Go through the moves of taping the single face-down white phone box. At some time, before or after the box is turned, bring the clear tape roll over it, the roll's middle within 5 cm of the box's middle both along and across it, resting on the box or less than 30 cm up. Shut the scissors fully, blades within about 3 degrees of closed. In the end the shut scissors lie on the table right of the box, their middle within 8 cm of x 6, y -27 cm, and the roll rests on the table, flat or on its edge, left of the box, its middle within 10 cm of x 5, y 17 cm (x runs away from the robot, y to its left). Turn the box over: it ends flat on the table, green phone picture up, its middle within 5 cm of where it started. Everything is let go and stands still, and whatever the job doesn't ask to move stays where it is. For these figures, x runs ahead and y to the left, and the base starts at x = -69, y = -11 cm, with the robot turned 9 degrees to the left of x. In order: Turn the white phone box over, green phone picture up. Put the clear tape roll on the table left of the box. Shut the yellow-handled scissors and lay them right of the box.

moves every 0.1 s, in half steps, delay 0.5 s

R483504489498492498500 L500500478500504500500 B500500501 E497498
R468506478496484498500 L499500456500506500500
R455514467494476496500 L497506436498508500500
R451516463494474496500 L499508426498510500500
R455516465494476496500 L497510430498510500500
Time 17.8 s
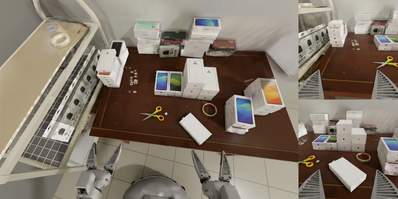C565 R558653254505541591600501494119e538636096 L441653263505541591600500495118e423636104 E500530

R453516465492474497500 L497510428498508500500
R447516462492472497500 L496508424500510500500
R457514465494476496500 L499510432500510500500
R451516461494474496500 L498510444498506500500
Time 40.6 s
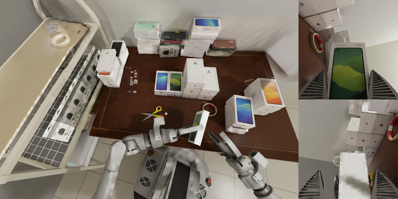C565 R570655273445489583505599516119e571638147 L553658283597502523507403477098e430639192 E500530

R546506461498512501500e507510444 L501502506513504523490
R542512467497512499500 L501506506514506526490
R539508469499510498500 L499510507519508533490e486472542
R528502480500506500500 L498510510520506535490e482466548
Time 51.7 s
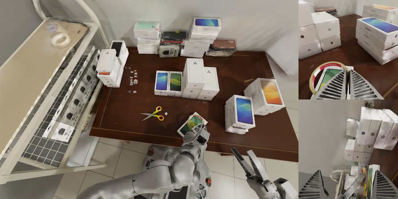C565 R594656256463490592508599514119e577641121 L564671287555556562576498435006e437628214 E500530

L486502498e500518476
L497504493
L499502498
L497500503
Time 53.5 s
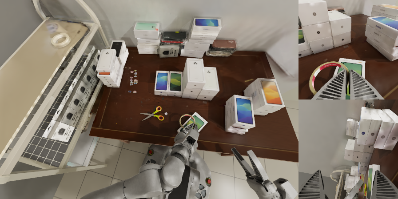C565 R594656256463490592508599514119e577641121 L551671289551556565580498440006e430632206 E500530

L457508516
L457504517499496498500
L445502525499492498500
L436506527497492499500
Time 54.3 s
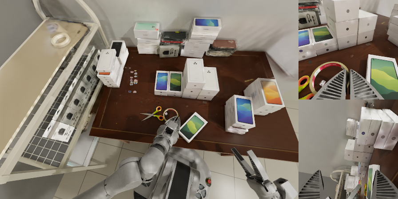C565 R594656256463490592508599514119e577641121 L529672300545556569584499446006e417629201 E500530

L454508519
L454506519497494499500
L443504528497492499500
L435506530500492500500
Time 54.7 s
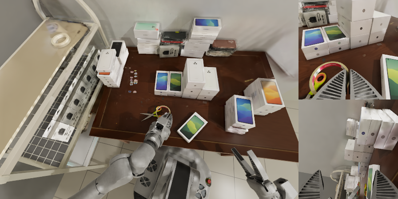C565 R594656256463490592508599514119e577641121 L519672305543556571586498449006e412627199 E500530

L456508518
L454508519498496501500
L443504528499494498500
L435504532499492498500
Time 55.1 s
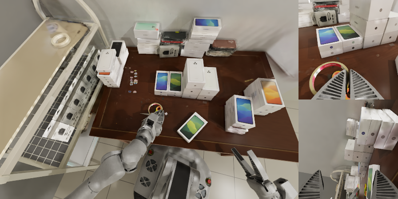C565 R594656256463490592508599514119e577641121 L507672311539556573589498454006e407626196 E500530

L456508518
L456508518497496499500
L445510525499494498500
L435512532500492500500e491496489
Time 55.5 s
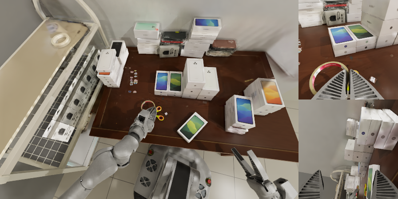C565 R594656256463490592508599514119e577641121 L496673316536556575590499457006e403623195 E500530

L455510521e497502493
L467532515500496500500
L466556513499496498500
L476546509
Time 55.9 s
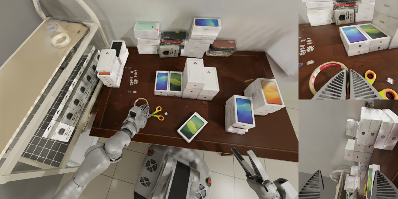C565 R594656256463490592508599514119e577641121 L485674321534556576592498461006e400621194 E500530

L491530504
L501526502
L502518499
L502506499
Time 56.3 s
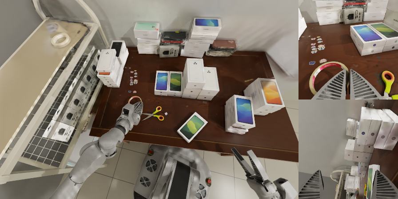C565 R594656256463490592508599514119e577641121 L476677326531556577593498464006e399620192 E500530

L503502501500500500530
L502502499500500500530
L502502499500500500520
L503500501500500500505
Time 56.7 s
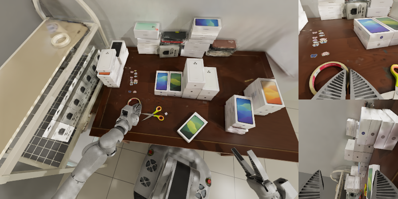C565 R594656256463490592508599514119e577641121 L473684327530556577594498465006e399621192 E500530

hold
hold
hold
L497478495
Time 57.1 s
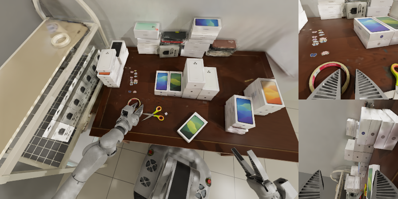C565 R594656256463490592508599514119e577641121 L473684327530556577594498465032e399621192 E500530

L495454489
L503440479498512501500
L511442471496522502500
L514466474497532503540
L520492476497536503540
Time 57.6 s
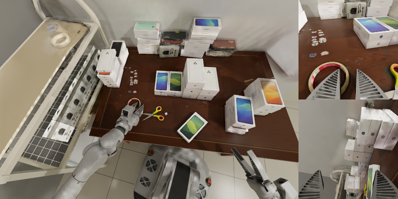C565 R594656256463490592508599514119e577641121 L474684327530556577594498465034e399620192 E500530

L512500483498536505540
L512496488500536504540
L515496489500536504540
L516496486500536504524
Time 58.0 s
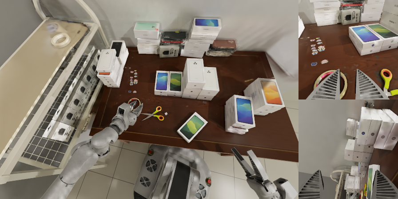C565 R594656256463490592508599514119e577641121 L475673323538556573590497455042e394615191 E500530

L516490491500536504510
L516490491500536504500
L515486495502536504500
L516484497501536502500
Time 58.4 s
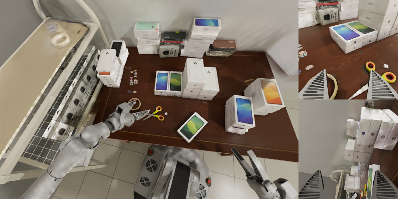C565 R594656256463490592508599514119e577641121 L480672319555559560575498434102e389604196 E500530

L515480500501534502500
L516474506503530501500
L513476509503520501500
L512478508502516499500
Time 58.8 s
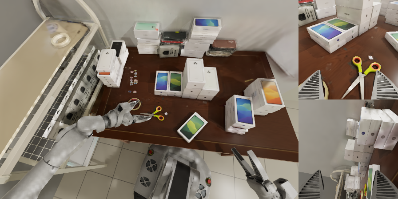C565 R594656256463490592508599514119e577641121 L485674314567561542554498416117e390596203 E500530

L513486499502518499500
L513488499502520499500
L512488501500516500500
L512486503500514500500
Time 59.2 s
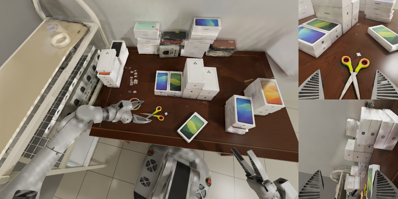C565 R594656256463490592508599514119e577641121 L488673311574563525534498406117e395593211 E500530

L513488500502516499500
L510488502501510497500
L506490504
L503496501
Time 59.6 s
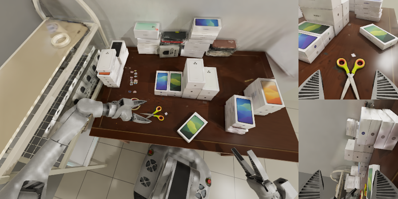C565 R594656256463490592508599514119e577641121 L490673309576564515521498402117e399593216 E500530

hold
hold
L515512500
L530524504
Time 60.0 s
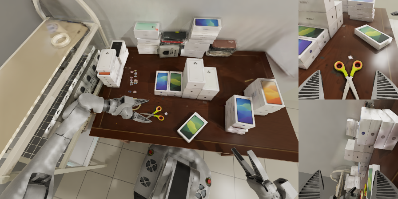C565 R594656256463490592508599514119e577641121 L492671309577563509513498401117e402593220 E500530

L545534506
L550532508
L545528508
L531516506
L525512506e511498510
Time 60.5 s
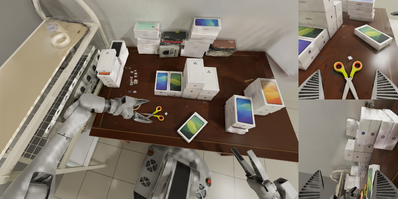C565 R594656256463490592508599514119e577641121 L494673309577563508513497401117e404594221 E500530

L522514505e511496510
L519502509
L519502507
L515506504
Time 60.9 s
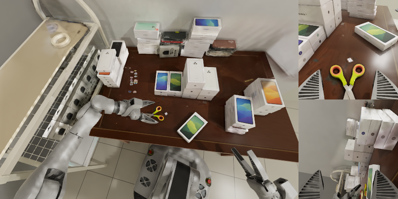C565 R594656256463490592508599514119e577641121 L502680310577563508513497401117e409598223 E500530

L512504503
L511506504
L511508504
L511508504
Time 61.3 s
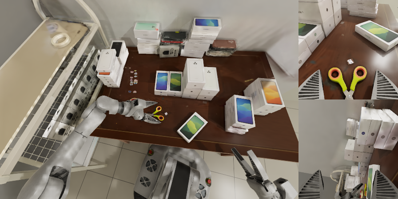C565 R594656256463490592508599514119e577641121 L505683310577564508513498401117e412599225 E500530

L508504503
L503500503500498500495
L501500502501498502495
L500500500500498500490
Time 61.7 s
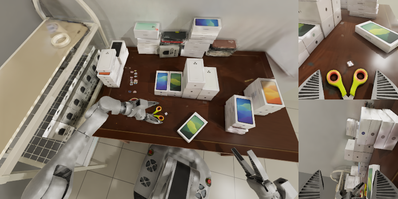C565 R594656256463490592508599514119e577641121 L508684311577563508513497401117e413600226 E500530

L496500502500500500490
L497498503500500500490
L501496502500500500490
L502498499500500500490
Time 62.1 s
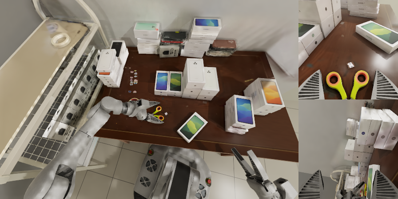C565 R594656256463490592508599514119e577641121 L510685311577563508513498401115e414600226 E500530

L500500500500500500490
L498500501500500500490
L498500501500500500490
L498500501500500500490
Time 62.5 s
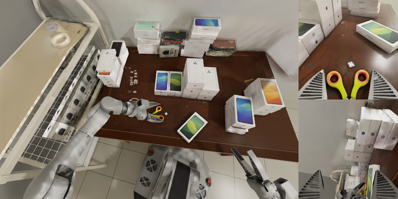C565 R594656256463490592508599514119e577641121 L509685311577563509513498401100e414600226 E500530

L500500500500500500490
L500500500500500500490
L500500500500500500490
L500500500500500500490
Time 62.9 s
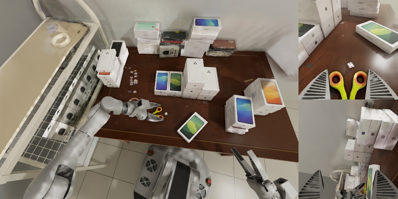C565 R594656256463490592508599514119e577641121 L509685311577563509513498401084e414600226 E500530

L500500500500500500490
L500500500500500500490
L500500500500500500490
L500500500500500500490
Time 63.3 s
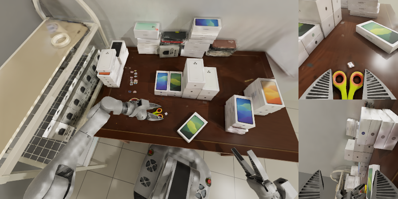C565 R594656256463490592508599514119e577641121 L509685311577563509513498401069e414600226 E500530

L500500500500500500495
L500500500500500500495
L500500500500500500495
L500500500500500500505
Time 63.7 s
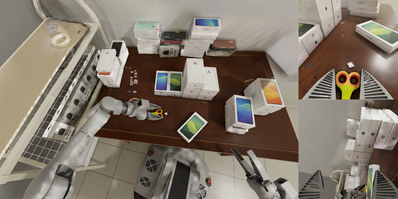C565 R594656256463490592508599514119e577641121 L509685311577563509513498401056e414600226 E500530

hold
hold
L502476499
L504452498
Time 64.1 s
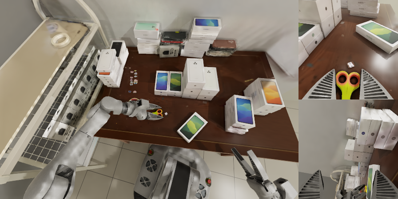C565 R594656256463490592508599514119e577641121 L509685311577563509513498401055e414600226 E500530

L535440499500486500500
L568444500500476500500
L574472484498478501500
L561490485498482501500
L553496487497486499500
L544494491497488499500
L536496492497490499500
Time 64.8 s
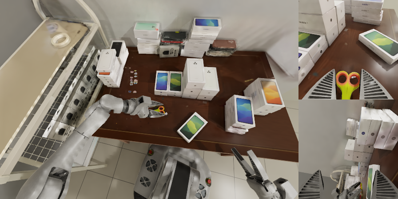C565 R594656256463490592508599514119e577641121 L514675313576563515520499402055e411598225 E500530

L531496490499494498500
L525496493499496498500
L522496494499496498500
L518494496499496498500
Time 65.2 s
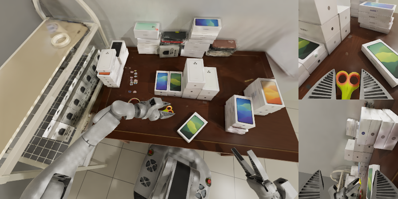C565 R594656256463490592508599514119e577641121 L525672312573564524532499405055e410602223 E500530

L517494494499496498500
L517498494497496499500
L517498494497496499500
L514496496
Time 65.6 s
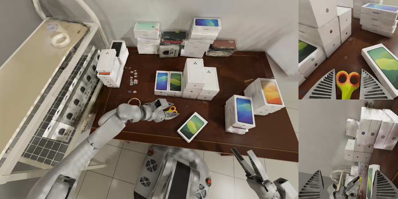C565 R594656256463490592508599514119e577641121 L530672311572564528537499407055e412604223 E500530

L509496496
L505496497
L504496498
L504496498
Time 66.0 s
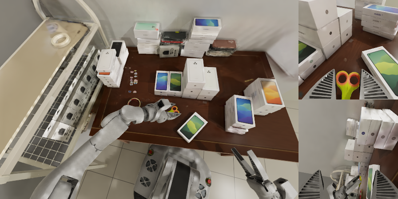C565 R594656256463490592508599514119e577641121 L532672311571564530540498408055e414606223 E500530

L502496499
hold
hold
hold
hold
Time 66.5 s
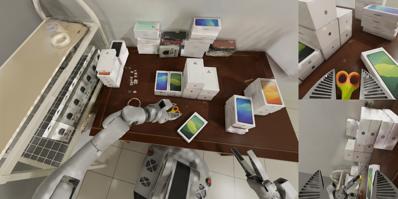C565 R594656256463490592508599514119e577641121 L533671311571564530540498409055e414606223 E500530

L526500499500492500500
L552502498500482500500
L575500490499480498500
L580500487499480498500
L582500487499478498500
L556498488499488498500
